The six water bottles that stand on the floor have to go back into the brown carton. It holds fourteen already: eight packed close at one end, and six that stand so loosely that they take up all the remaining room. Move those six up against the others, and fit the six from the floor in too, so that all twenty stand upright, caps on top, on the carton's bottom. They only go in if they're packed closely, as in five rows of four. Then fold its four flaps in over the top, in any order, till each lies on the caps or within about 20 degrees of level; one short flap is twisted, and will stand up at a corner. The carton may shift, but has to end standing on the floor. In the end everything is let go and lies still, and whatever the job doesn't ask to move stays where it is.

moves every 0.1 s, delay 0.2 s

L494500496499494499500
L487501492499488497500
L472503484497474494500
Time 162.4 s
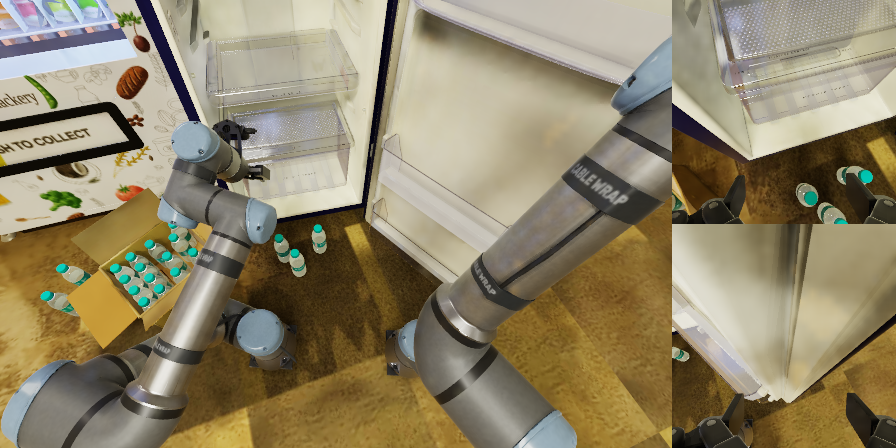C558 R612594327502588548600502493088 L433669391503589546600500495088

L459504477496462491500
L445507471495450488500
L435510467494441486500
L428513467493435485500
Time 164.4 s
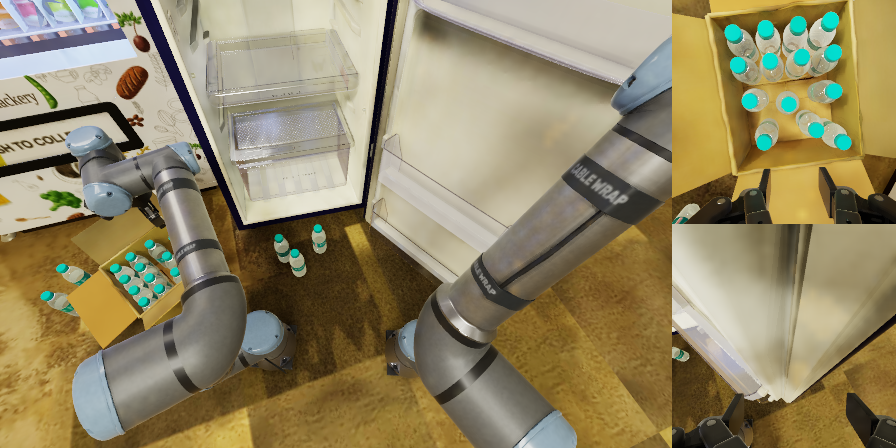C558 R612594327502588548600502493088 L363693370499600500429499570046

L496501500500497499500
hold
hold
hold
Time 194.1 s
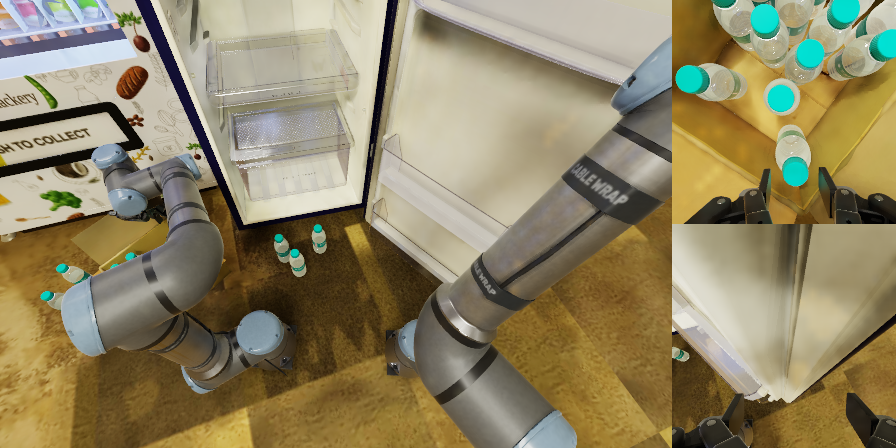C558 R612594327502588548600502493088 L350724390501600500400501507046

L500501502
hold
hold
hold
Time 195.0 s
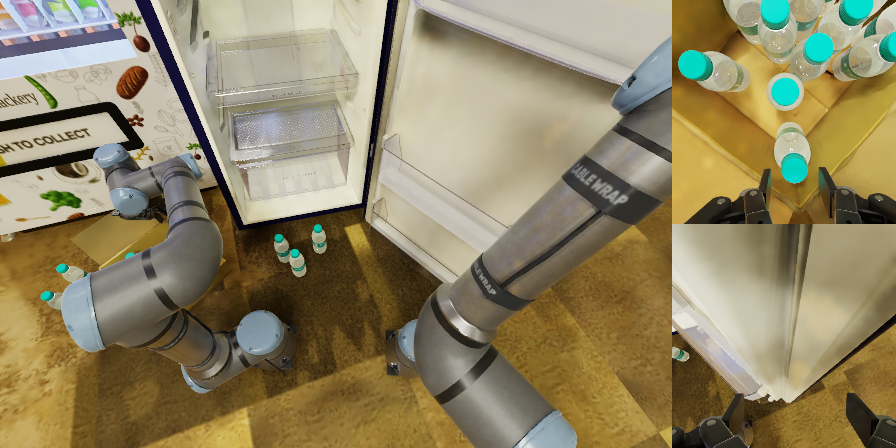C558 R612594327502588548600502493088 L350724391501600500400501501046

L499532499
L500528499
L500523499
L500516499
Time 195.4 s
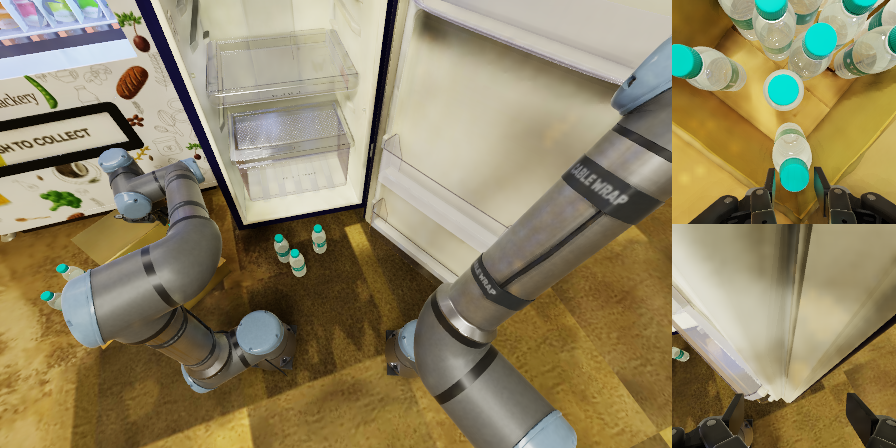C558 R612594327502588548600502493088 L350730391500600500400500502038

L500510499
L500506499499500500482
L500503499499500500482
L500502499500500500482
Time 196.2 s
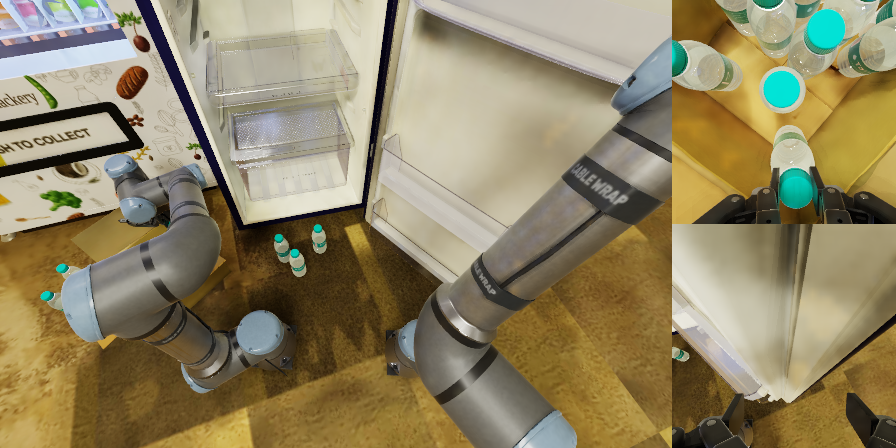C558 R612594327502588548600502493088 L350735391500600500400500503030

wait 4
L500495499
L500489499
L494489493499506500490
L488490487499512500490
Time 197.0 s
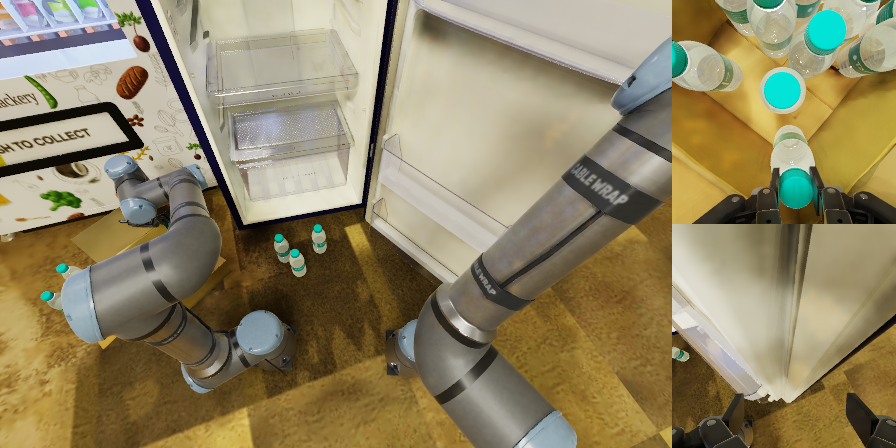C558 R612594327502588548600502493088 L350735391500600501400500503030

L480491479500520500490
L475494472500526500490
L471496468500530500490
L469496465500533500490
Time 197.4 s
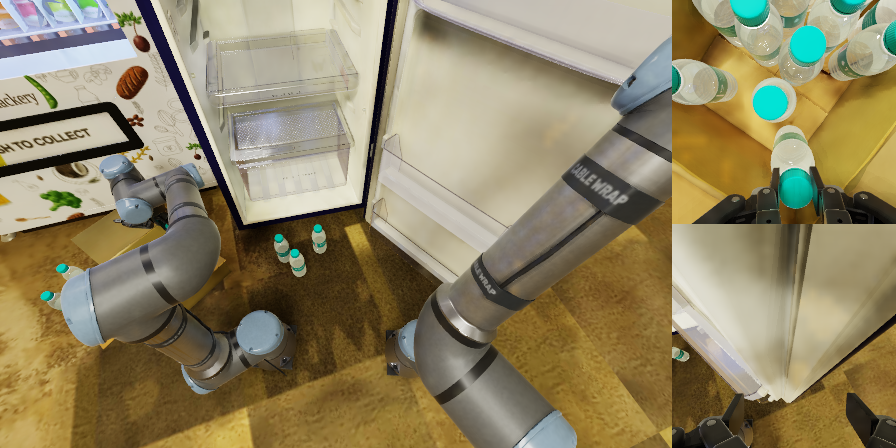C558 R612594327502588548600502493088 L347733388500600500401500511030

L468497463500534500490
L467497462500535500490
L469497465501533500490
L471498467501531500490
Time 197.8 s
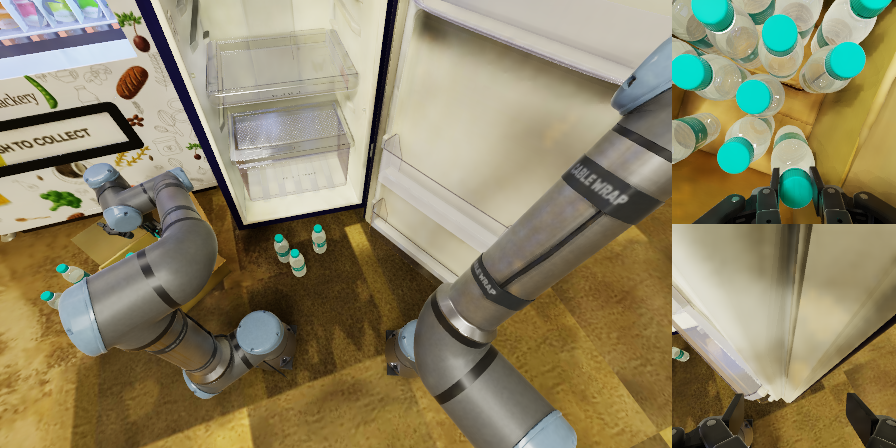C558 R612594327502588548600502493088 L340733380500600499407501537030

L477498474501525500490
L482498481501519500490
L488500488500512500490
L492502494500507500490
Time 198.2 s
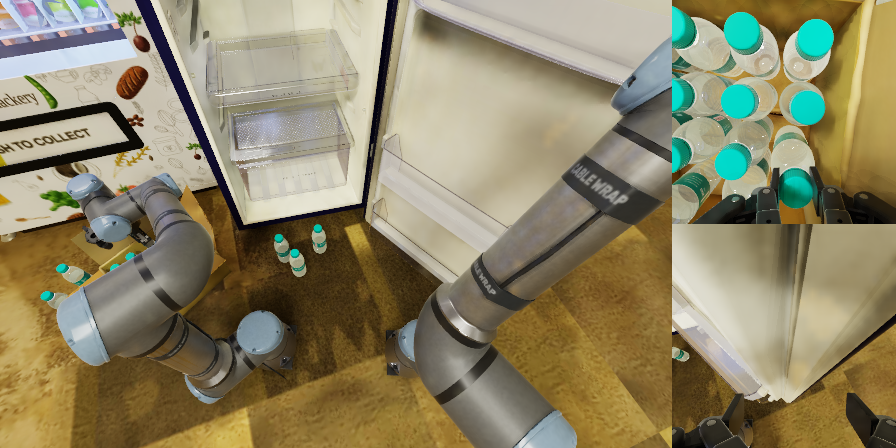C558 R612594327502588548600502493088 L334733372501600500420501559030

L496504497500504500490
L497505499
L498503500
L499502500
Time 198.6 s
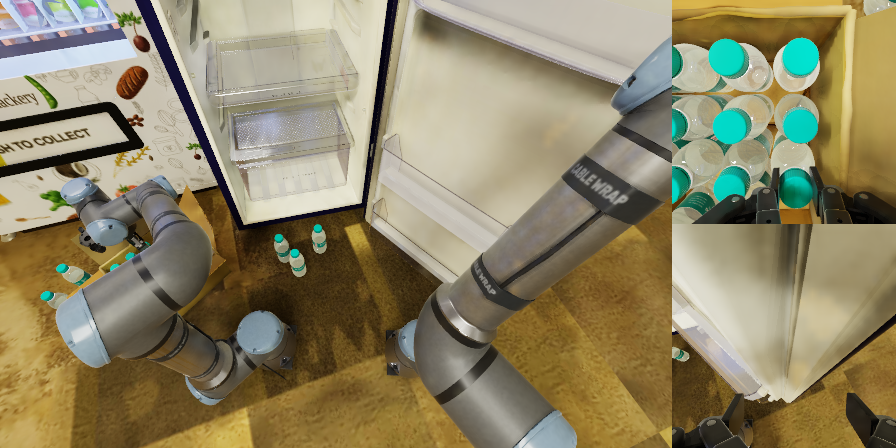C558 R612594327502588548600502493088 L332734369501600500425501566030

hold
hold
hold
hold
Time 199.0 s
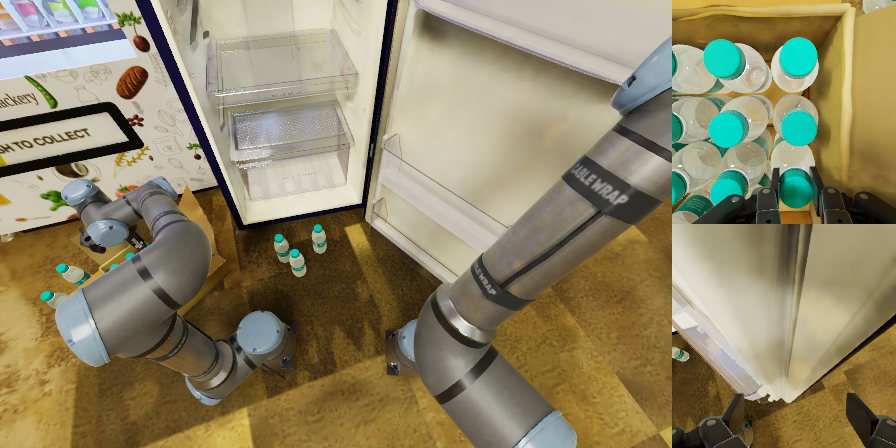C558 R612594327502588548600502493088 L332735369501600500425501566030

L500499500500500500514
L500499500500500500506
L500499500500500500506
L500499500500500500506
hold
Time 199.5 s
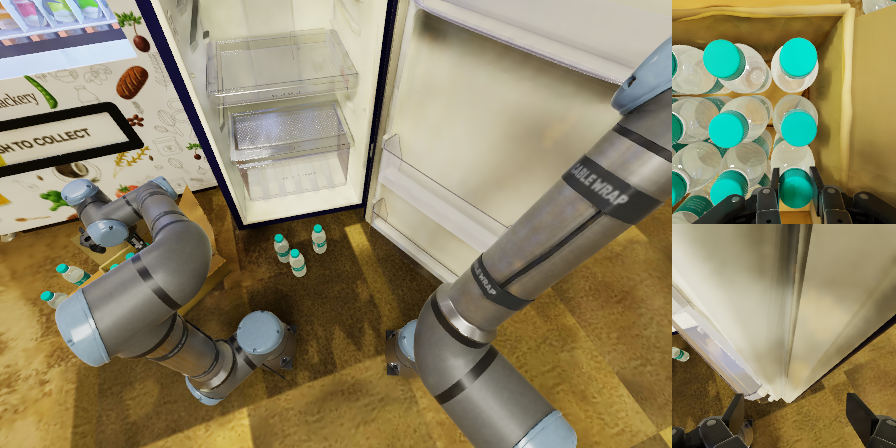C558 R612594327502588548600502493088 L332735369501600500425501566034

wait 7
L500486500
L500472500
L502456500500500500510
L505444500500500500510
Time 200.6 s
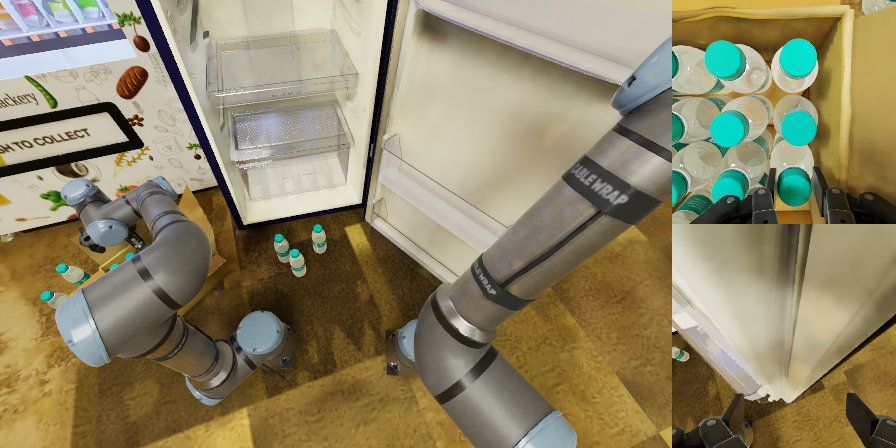C558 R612594327502588548600502493088 L332734369501600500425501566036

L523450497500500500510
L540460495500500500510
L556476492
L566489490
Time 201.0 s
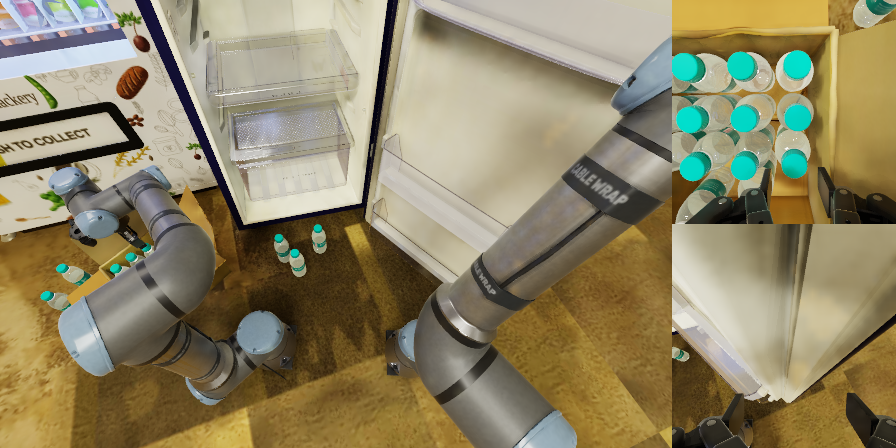C558 R612594327502588548600502493088 L334721369501600500425501566046

L572501489
L574508489
L574514489
L574518489
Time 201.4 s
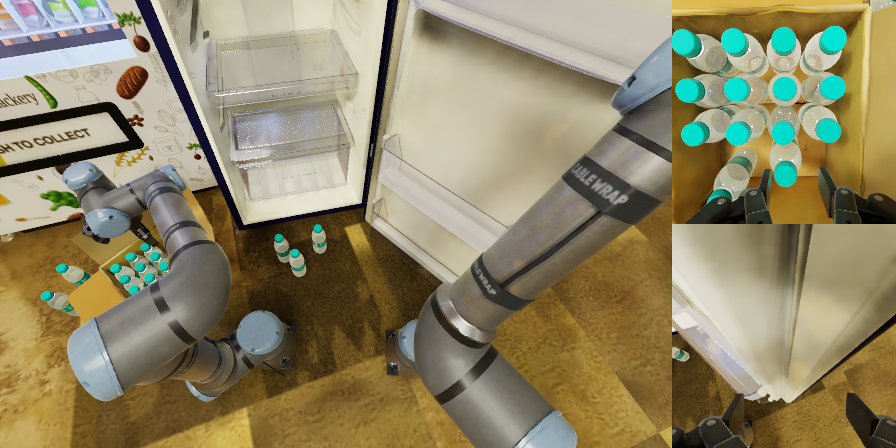C558 R612594327502588548600502493088 L350718367501600500425501566046

L567519491
L560519492
L542515494
L527510496
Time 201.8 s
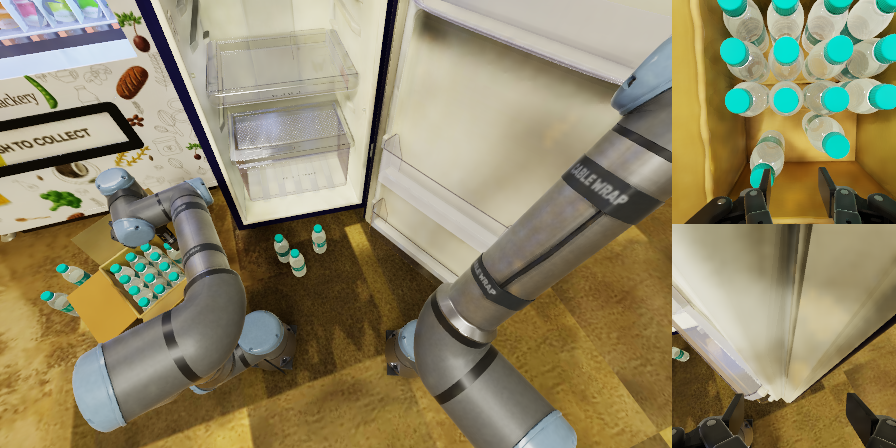C558 R612594327502588548600502493088 L366721366501600499425501566046

L515506498
L507504499
L504502500
L502502500
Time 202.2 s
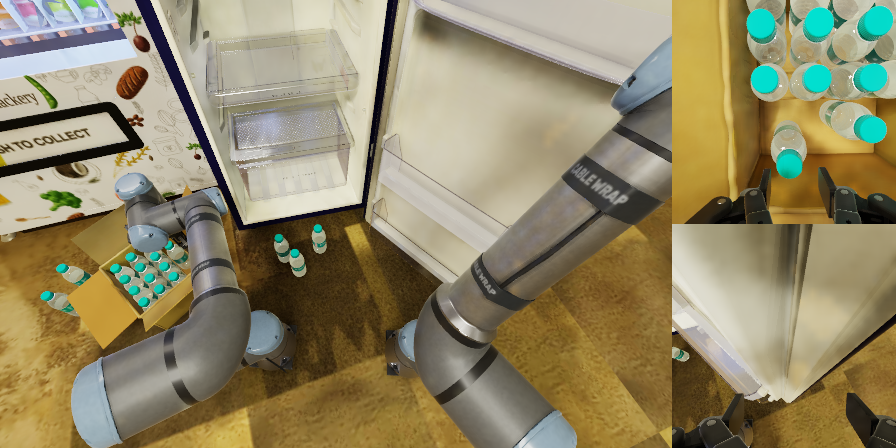C558 R612594327502588548600502493088 L374724365501600499425501566046

hold
hold
hold
hold
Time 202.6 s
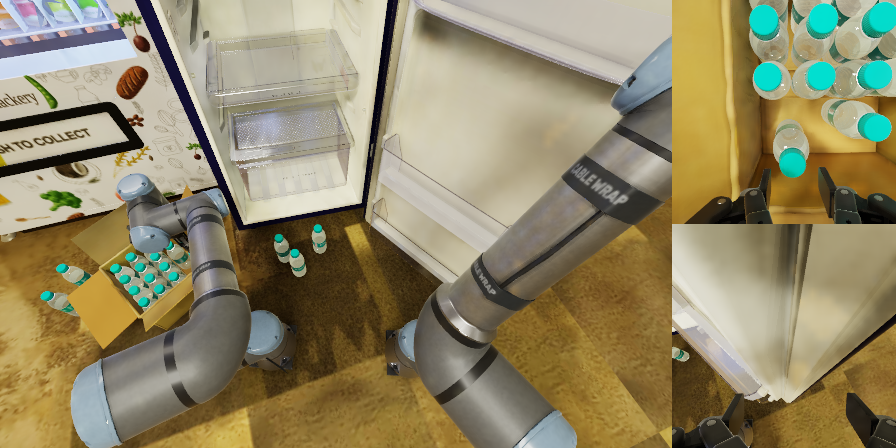C558 R612594327502588548600502493088 L374724365501600499425501566046

hold
L500510500
L500520499
L500527499
L500530499
L500527499
L500522499
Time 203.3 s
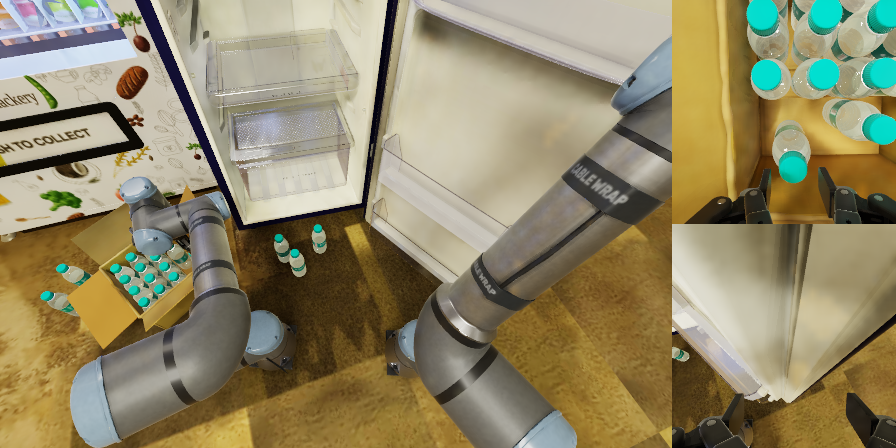C558 R612594327502588548600502493088 L374729365501600500425501566046

L500515499
L500509500
L500505500500499500474
L500503500500499500474
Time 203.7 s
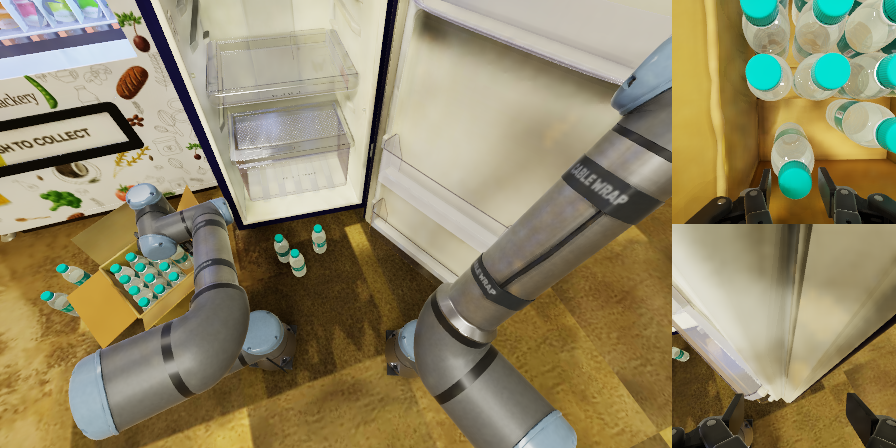C558 R612594327502588548600502493088 L374734364501600500425501566046

L500502500500499500474
hold
L500501500500500500490
L500501499500500500490
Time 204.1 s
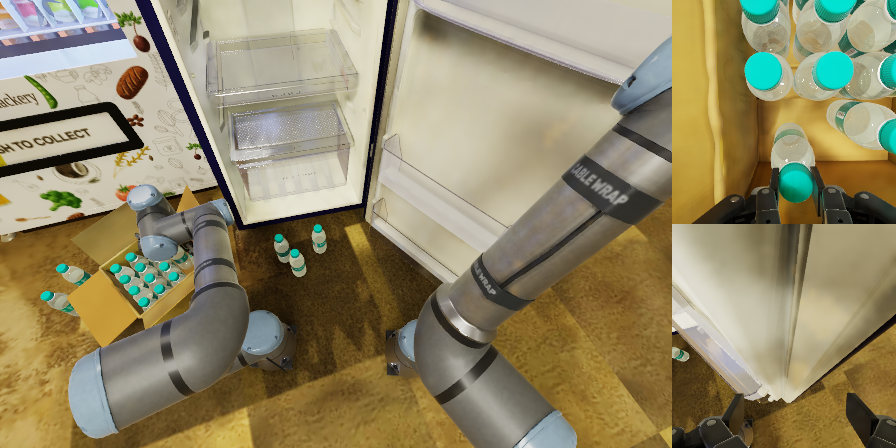C558 R612594327502588548600502493088 L374734365501600500425501566031

L500501499500500500490
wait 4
L500495499
L500489499
L499490490
L496490483
L494494474
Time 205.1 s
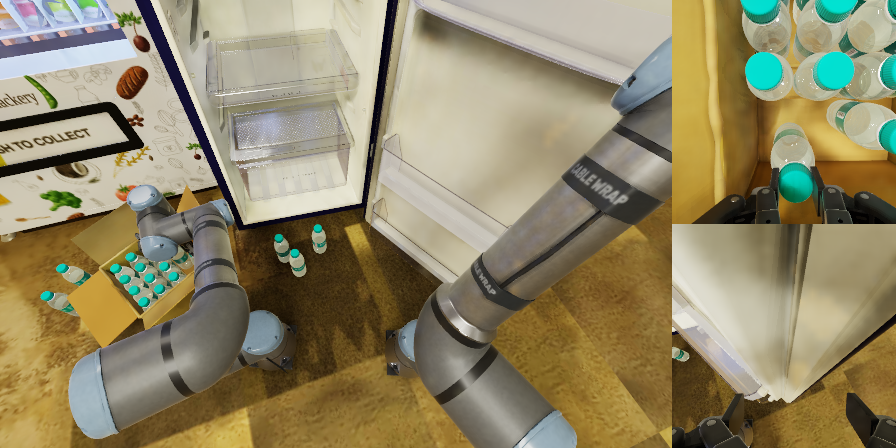C558 R612594327502588548600502493088 L374734364501600500425500566031

L493496467
L494499468
L495499472
L497502481
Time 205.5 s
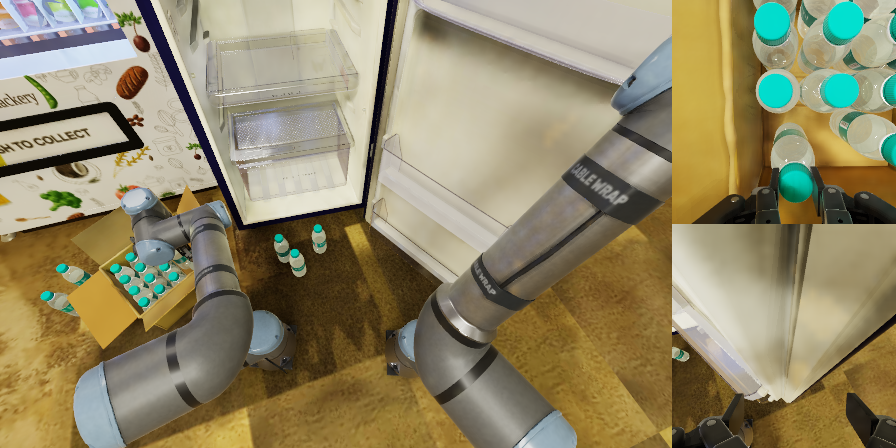C558 R612594327502588548600502493088 L373732358500600500424500566031

L498505488
L499507493
L499507496
L499505499
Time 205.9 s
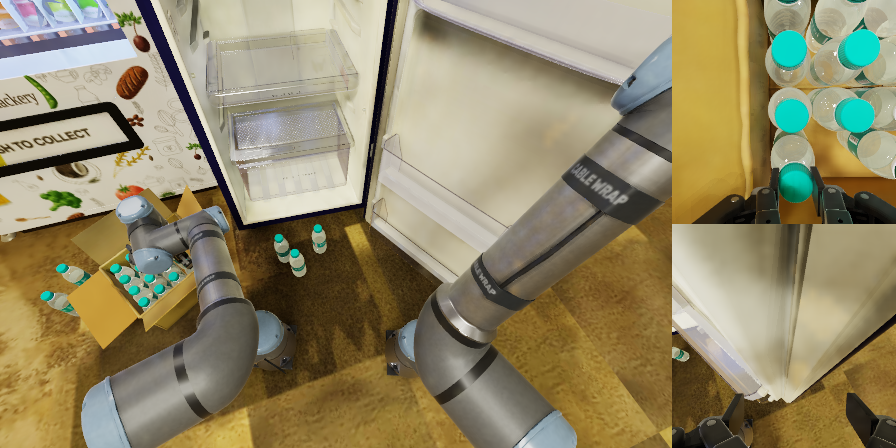C558 R612594327502588548600502493088 L373733354501600500424501566031

L500503499
L500502500
hold
hold
